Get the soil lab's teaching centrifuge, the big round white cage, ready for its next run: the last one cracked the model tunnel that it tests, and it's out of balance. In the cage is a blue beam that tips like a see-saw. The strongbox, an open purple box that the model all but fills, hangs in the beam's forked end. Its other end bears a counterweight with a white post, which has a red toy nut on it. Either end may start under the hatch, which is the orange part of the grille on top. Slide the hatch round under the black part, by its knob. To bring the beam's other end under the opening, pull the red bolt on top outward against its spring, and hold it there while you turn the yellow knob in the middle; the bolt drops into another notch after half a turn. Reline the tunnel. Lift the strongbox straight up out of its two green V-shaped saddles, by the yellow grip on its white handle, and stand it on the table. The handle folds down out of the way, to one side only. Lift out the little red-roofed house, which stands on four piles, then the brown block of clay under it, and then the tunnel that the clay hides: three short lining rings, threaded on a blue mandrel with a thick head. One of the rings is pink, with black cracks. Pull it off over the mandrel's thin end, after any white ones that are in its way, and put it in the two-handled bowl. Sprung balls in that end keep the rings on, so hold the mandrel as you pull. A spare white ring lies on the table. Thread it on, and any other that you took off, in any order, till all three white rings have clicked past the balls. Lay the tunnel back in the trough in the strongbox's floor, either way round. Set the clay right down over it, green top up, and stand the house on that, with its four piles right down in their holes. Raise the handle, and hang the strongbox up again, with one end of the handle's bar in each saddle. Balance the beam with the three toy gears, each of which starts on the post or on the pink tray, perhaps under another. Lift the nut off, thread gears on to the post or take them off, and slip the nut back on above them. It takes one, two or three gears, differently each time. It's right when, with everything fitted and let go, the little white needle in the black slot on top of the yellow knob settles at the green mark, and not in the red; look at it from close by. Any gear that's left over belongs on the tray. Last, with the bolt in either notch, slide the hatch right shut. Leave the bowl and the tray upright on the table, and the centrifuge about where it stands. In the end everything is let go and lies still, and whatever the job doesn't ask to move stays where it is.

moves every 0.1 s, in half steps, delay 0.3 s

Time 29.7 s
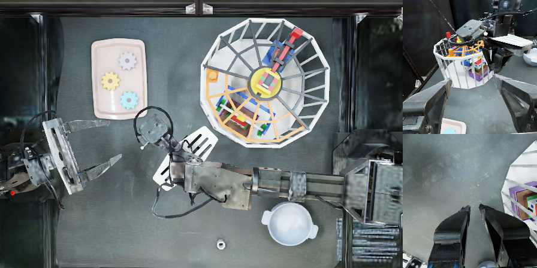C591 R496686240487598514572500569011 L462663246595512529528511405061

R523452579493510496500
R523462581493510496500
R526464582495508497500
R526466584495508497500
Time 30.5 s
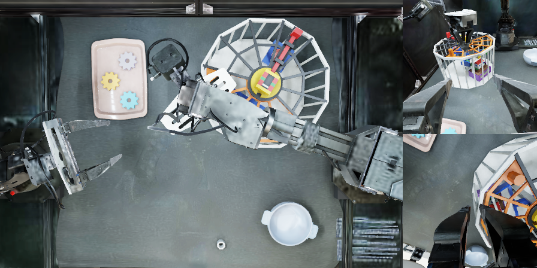C591 R504672265496600506580499560011 L462663246595512529528511405061

R521474563498508501500
R519476557498506501500
R515476548498504499500
R515478548
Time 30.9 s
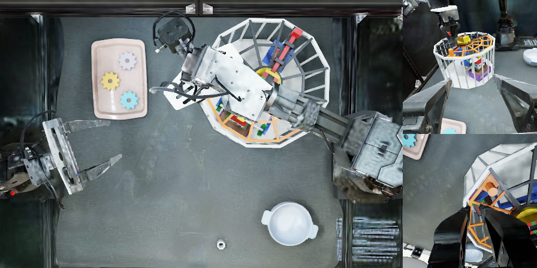C591 R508669275499600503582499557011 L462663246595512529528511405061

R516478547498504501500
R515478542
R511482532499502502500
R509484527
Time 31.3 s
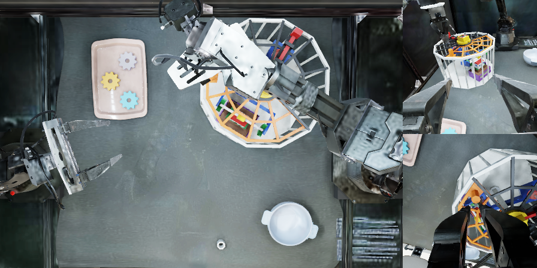C591 R510666282501600502584498555011 L462663246595512529528511405061

R507486519501502502500
R506492515
R505500511
R505506511
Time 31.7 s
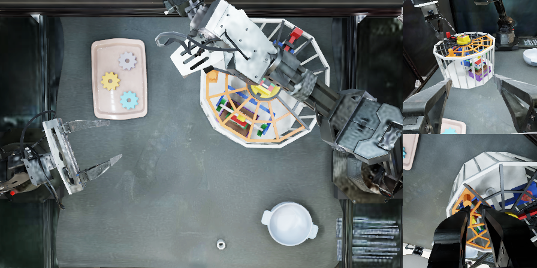C591 R512665287502600500584498554011 L462663246595512529528511405061

R507502511
R509490510
R508476508503500505500
R508472506503500505500
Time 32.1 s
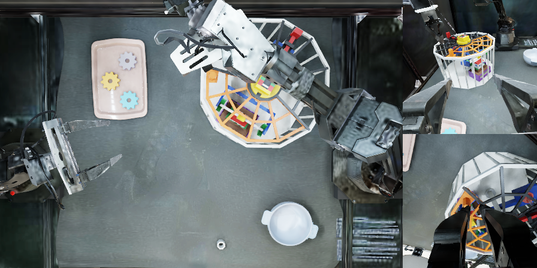C591 R511668287503600500585498553011 L462663246595512529528511405061

R508470506503500505500
R506470507502500508500
R506470507502500508500
R506476507
R503486503
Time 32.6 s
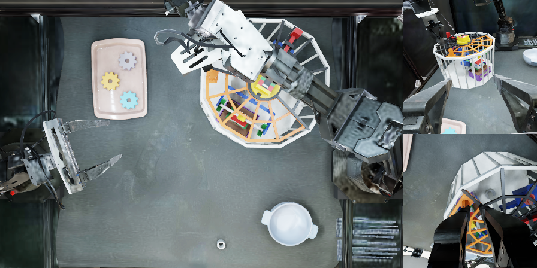C591 R512670288504600499585497553011 L462663246595512529528511405061

R498494501
hold
hold
hold
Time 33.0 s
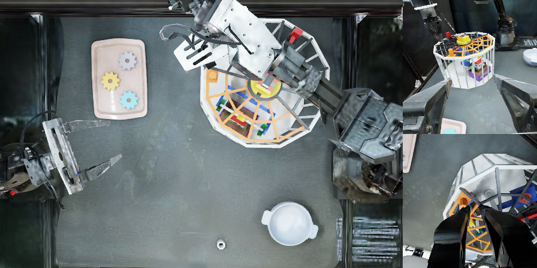C591 R513667289501600500585499553011 L462663246595512529528511405061

R501520502
R500538500
R501558498501500502500
R503564497
R497546482501492502500
R492526463500482500500
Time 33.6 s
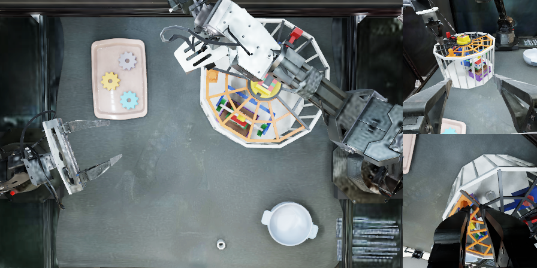C591 R512671289500600500585500553011 L462663246595512529528511405061

R489512443500474500500
R487508427500470500500
R494510415500464500500
R501514409499460498500
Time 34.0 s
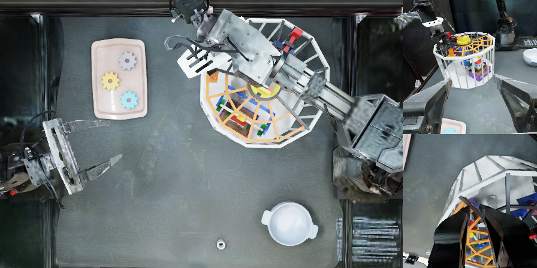C591 R513678287499600501582500557011 L462663246595512529528511405061

R502512435499472498500
R511510437499474498500
R521510430499468498500
R516508442499474498500
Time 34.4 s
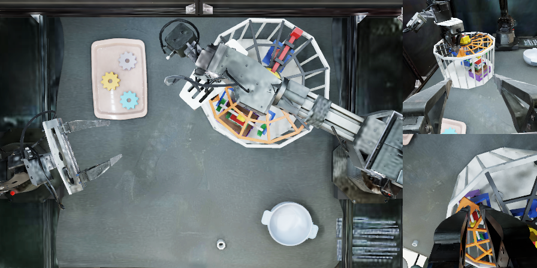C591 R512678274498600501569501573011 L462663246595512529528511405061

R523508438499472498500
R537510435499466496500
R530508449499474498500
R536510449499472498500
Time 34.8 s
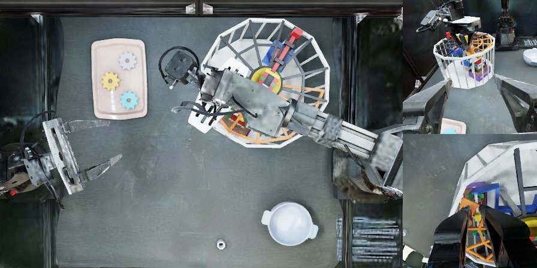C591 R515679265498600501556501583011 L462663246595512529528511405061

R550512448499468498500
R538512457499474496500
R546512461499472496500
R560516460499468496500
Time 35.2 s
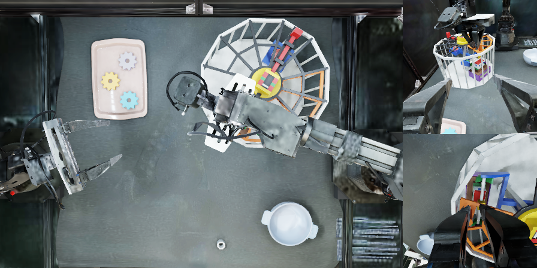C591 R522678257497600501540501591011 L462663246595512529528511405061

R548514469499476496500
R553514474499472496500
R566516477501464496500
R553516480499474496500
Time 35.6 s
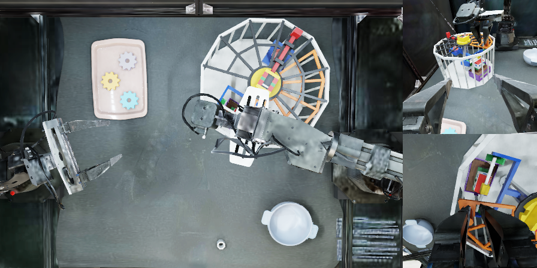C591 R530678252496600501524500597011 L462663246595512529528511405061

R557516489498474494500
R567518495498466494500
R553518497498476494500
R551518505498480494500
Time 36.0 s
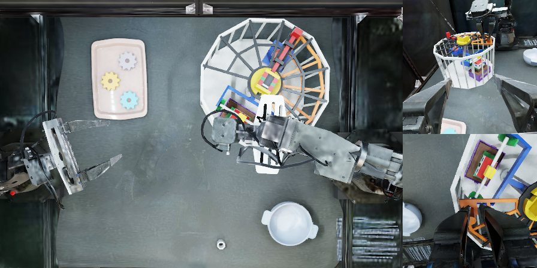C591 R540678249495600501506499600011 L462663246595512529528511405061

R557520512498474494500
R557520514498474494500
R548520517498480494500
R529520509498490492500
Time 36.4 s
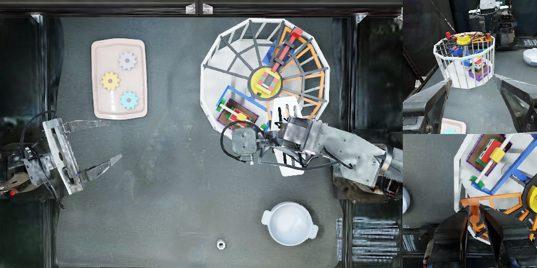C591 R549678249495600501487499599011 L462663246595512529528511405061

R513518503498496492500
R498508499496498493500
R486498495497500495500
R477478500496508493500
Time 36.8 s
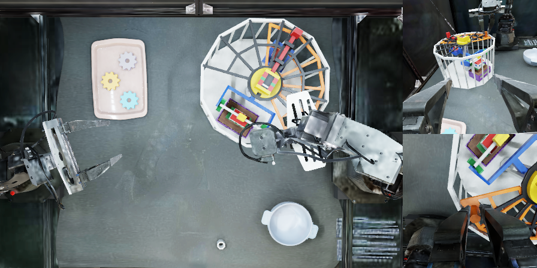C591 R556678252494600501476497597011 L462663246595512529528511405061

R472464503496516493500
R463480508496528491500
R453498510496536491500
R447512512497538490500
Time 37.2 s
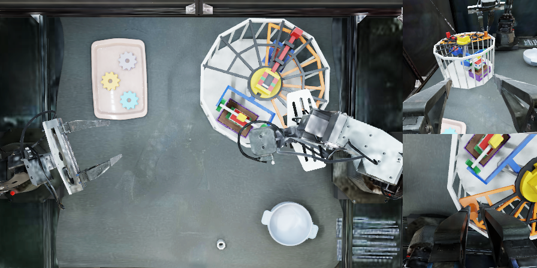C591 R554673252494600501479497598011 L462663246595512529528511405061

R447516512497538490500
R445518512498538492500
R445518512496538493500
R447518512496538493500
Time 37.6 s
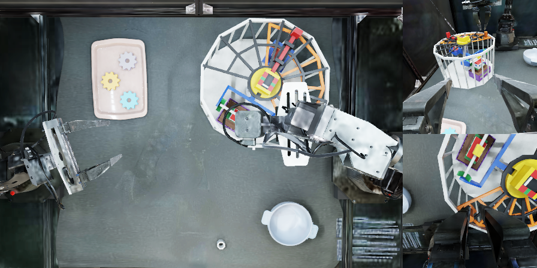C591 R547669255496600502502498600011 L462663246595512529528511405061

R453518510498534492500
R462518506498526492500
R468518502498520492500
R469520502498516492500
